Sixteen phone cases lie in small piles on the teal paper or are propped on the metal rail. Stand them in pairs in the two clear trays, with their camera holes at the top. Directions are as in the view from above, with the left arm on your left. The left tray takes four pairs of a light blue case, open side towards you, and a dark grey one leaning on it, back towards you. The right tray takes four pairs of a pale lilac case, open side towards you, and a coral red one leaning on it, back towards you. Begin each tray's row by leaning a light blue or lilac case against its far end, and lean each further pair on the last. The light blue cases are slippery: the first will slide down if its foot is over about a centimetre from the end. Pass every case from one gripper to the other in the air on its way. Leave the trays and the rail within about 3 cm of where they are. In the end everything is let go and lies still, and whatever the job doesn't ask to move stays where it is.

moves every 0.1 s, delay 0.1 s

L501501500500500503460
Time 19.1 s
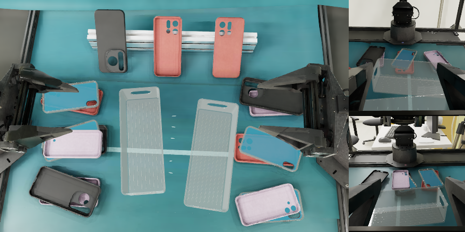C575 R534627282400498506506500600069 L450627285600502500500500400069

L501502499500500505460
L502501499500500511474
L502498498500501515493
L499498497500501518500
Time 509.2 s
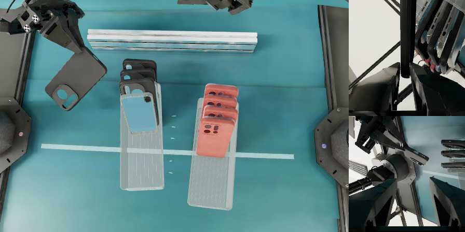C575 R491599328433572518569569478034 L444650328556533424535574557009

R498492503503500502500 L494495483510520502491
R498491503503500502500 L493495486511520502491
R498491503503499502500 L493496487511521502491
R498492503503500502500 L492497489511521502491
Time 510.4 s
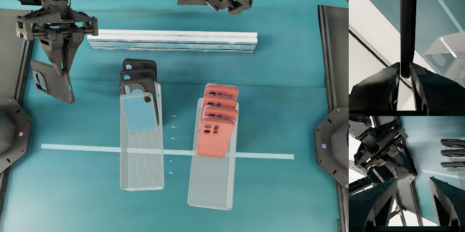C575 R491599328433572518569569478034 L438649316487562423569562538009

R498491503503500502500 L495499505511520503491
R499491504503500502500 L497499506511520502491
R498491504503500503500 L497499507511520503491
R498490503503500503500 L498499508511520503491
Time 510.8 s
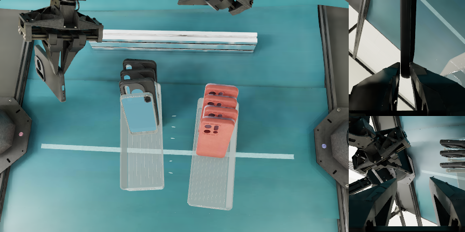C575 R491600328433572518569569478034 L436648316468570436576560527009

R497490503503500503500 L499498509511520503491
R498491502503499503500 L501498510511520503491
R498491503503500503500 L502497511511521502491
R498491504503500503500 L504496512512520502491
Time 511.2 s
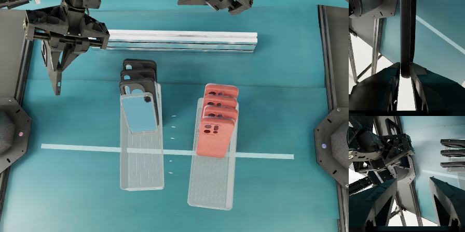C575 R491599328433572518569569478034 L436648318451575455579560513009

R498490504504500503500 L506496512513520502491
R498491503504500502500 L508495512513520502491
R498492503503500502500 L509494512513520503491
R498491502503500502500 L510493512513519503491
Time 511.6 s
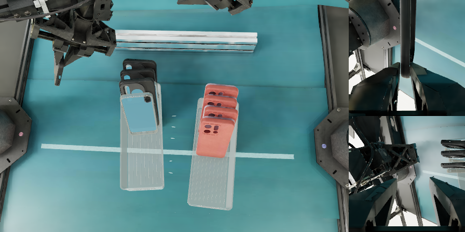C575 R491599328433572518569569478034 L438647321441578479579561501009

R498490503503500503500 L512492513514519502491
R498491504503500503500 L514491512514519501491
R498491503503500503500 L516491512514519501491
R498491502503500502500 L518490510515519501491
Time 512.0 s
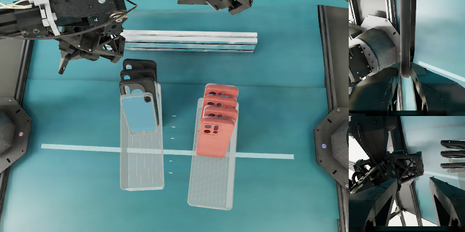C575 R491599328433572518569569478034 L442645323436577504576564490009

R498491503503500502500 L520489509515519501491
R498491503503500503500 L522487507516519500491
R498490503503500503500 L522487507516519500491
R497491503503500503500 L523485505516519499491
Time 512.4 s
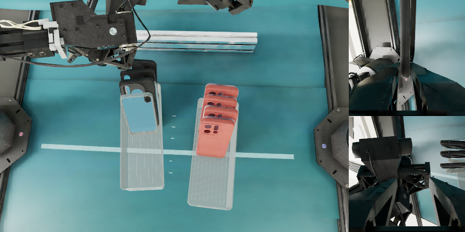C575 R491599328433572518569569478034 L449642324439573531572568483009

R498491502503500503500 L525484503516519499491
R498490502503500503500 L526483500517518499491
R498491502503499502500 L527482498517518498491
R498492502503499502500 L526482495517517498491
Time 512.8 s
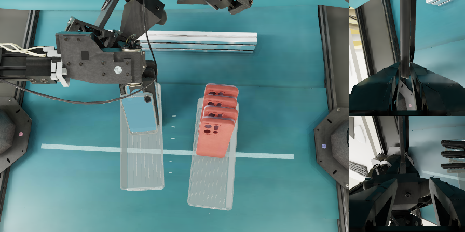C575 R491599328433572518569569478034 L456638323448565556567571479009

R498491502503500503500 L524482494516515497491
R498491503503500503500 L519485496512512498491
R498491503503500502500 L516487497510510498491
R498491502503499502500 L513488498510508497491
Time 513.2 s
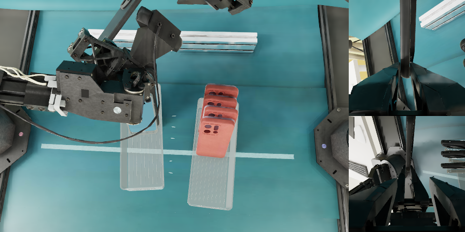C575 R491599328433572518569569478034 L463634319460556573563574478009

R498491502503499503500 L512489497509507497491
R497490502503500503500 L511491497508506497491
R498490504503500503500 L509492498507505498491
R498491503503500503500 L506493500506504498491
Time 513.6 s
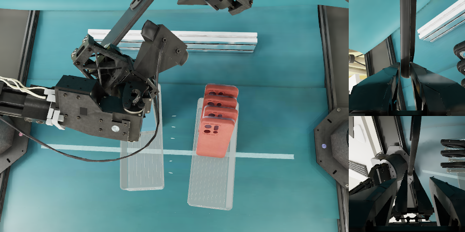C575 R491599328433572518569569478034 L467632317466550580563575479009

R498491503503500502500 L506494500505504498491
R498491503503500502500 L507494499506504498491
R498491503503500502500 L507494498506504498491
R498491503503500503500 L505496499505503498491
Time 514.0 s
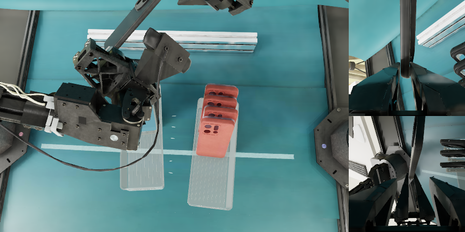C575 R491600328433572518569569478034 L468631316470548583562575479009

R497490503503500503500 L503496502504502498491
R498490503503500503500 L502497503503501499491
R498491503503500503500 L501496504503500498491
R498492503503500502500 L501496503
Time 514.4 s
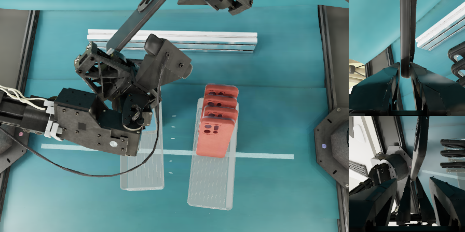C575 R491599328433572518569569478034 L469631315472546584562575479009

R498490503503500503500 L501496503
R498490502503500503500 L501496503
R498490503503500503500 L501496503
R498490502503500503500 L501496503
R498490503503500503500 L501497503
R498491502503500503500 L500497503
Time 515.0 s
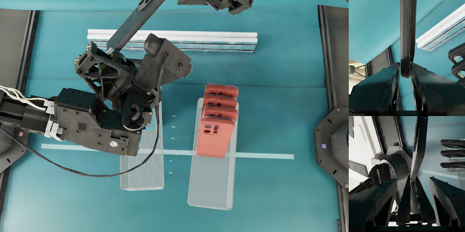C575 R491599328433572518569569478034 L469631316472546584563575480009

R498492502503500502500 L500497503
R498491503503500503500 L501497502
R498491503503500502500 L500498502
R498491503503500502500 L501497502
R498492503503500502500 L501497502
R497490502503500503500 L501498502
R497490503503500503500 L501497502
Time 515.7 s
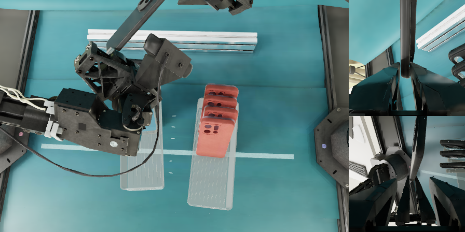C575 R491600328433572518569569478034 L469631316472546584563575480009

R498490504503500503500 L501497502
R498491503503500503500 L501497502
R497490502503500503500 L501497502
R498490503503500503500 L501497502
R498490502503500503500 L501497502
R498491503503500503500 L501497502
R498491503503500503500 L500498502
R498491503503500502500
R498491503503500502500
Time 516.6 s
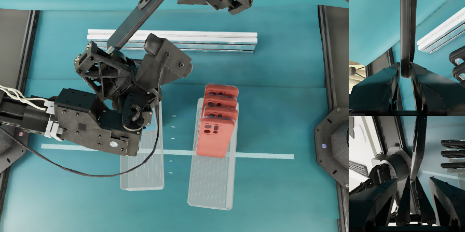C575 R491599328433572518569569478034 L469631316472545585563575481009

R498491502503500503500
R498491503503500503500
R498491503503500503500
R498491502503500503500
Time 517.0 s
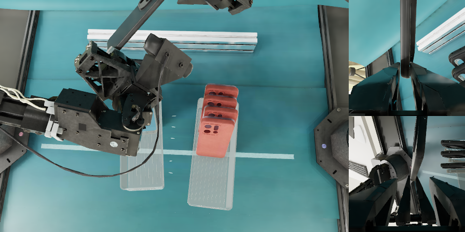C575 R491599328433572518569569478034 L470631316473545585563575481009

R498491502503500503500
R498492502503500502500
R497495505501501502500
R495499508499502501500
R493504511497504501500
R492504514496504501500
R492502513497504501500
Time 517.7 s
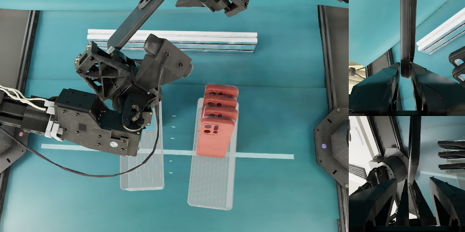C575 R490603330435574516569567473034 L469631316473545585563575481009

R491498510500502502500
R491495507502501503500
R491494505503500504500
R491495505503500504500
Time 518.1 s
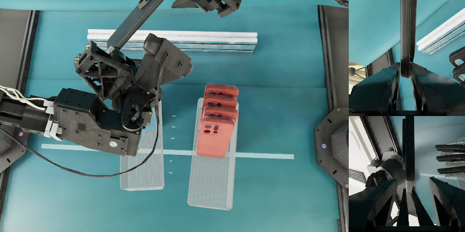C575 R488607333437576515570565469034 L469631316473545585563575481009

R492494505503500503500
R492496504503500502500
R492496504503500503500
R493493504503500503500
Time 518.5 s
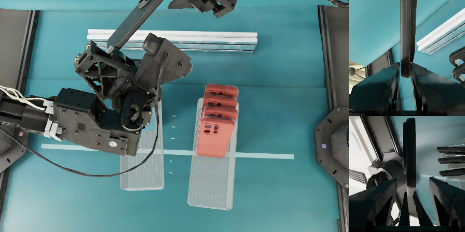C575 R487608334436576515569565468034 L469630316473545585563575481009

R494492503503500503500
R495491502503500503500
R496490502503500503466
R496489502503500503466
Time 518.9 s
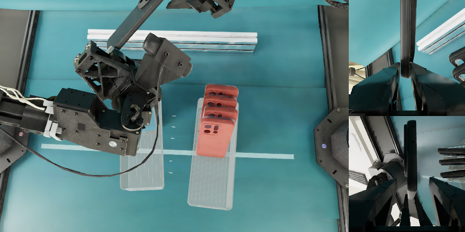C575 R486609334436576515569565468027 L469630316473545585563575481009

R496490502503499503480
R496490502503499503491
R496490502503500503492
R496490501503499503492
R496490502503499503492
R496490501503499503492
R496490501503499503492
R497490502503500503492
R497490502503500503492
R496490502503499503492
R496489502503499503492
R497490502503500503492
R497490502504499503492
R497490502503500503492
R496490502503500503492
R497490502503500503492
R496490501503499503492
R496490501503499503492
R497490501503500503492
R497490503503500502492
R497490501503499502492
R497489501503499503492
R496490501503500503492
R497491503503500503492
R497490502503500503492
R497490501503499503492
R497490502503500503492
R497491502503499502492
R496491502503499503492
R496490502503500503492 L500500500500500500525
R497490501503500503492 L500501500500500501525
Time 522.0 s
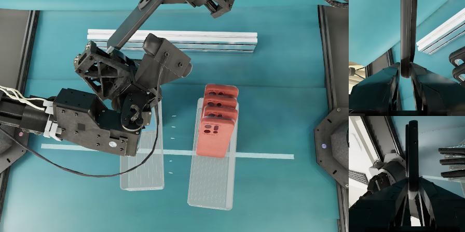C575 R486609334436575515569565468009 L469630316473545585564575481012

R497490502503499503492 L500501500500500501519
R497490501504499503492
R497489502504499503492
R497490502503500503492
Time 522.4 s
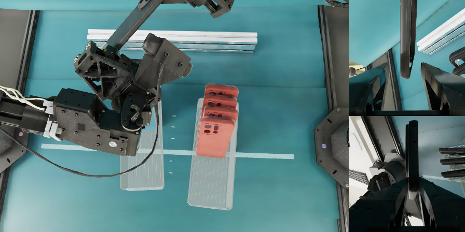C575 R486609334436575515569565468009 L469630316473545585563575481033

R497491501503500502492
R497490502503499502492
R497490502503499503492
R497489502504500503492 L502498495
R497489502504499503492 L504495490
R497489501504499503492 L507490481499502499500
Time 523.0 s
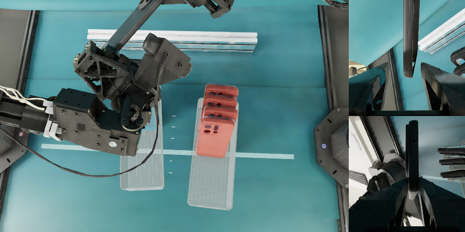C575 R486609334436576515569565468009 L469630316472544585563575481033

R496489501503499503492 L509487473498503499500
R496488499505497503492 L507486472496507497500
R496487496507494504492 L503487475493510496500
R495487491510489504492 L498489481490515494500
